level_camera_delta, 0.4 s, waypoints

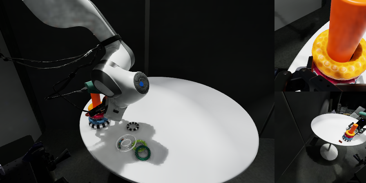R -183 422 603, -57 64 51, 67 1 74, 85. Camera 508, -1 47 88, 100 1 0

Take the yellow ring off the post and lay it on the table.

R496459494500500500460
